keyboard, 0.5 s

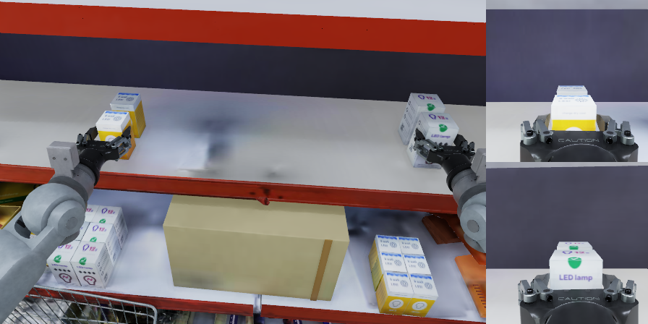R 457 485 715, 8 7 99, 100 0 -8, 78. L -296 494 727, 7 7 99, 100 1 -7, 70. Camera 913, 1 63 77, 100 -2 0

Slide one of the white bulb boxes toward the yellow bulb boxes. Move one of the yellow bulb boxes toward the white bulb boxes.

R> f1 w1 x23 L> a2 f3 w1 x22
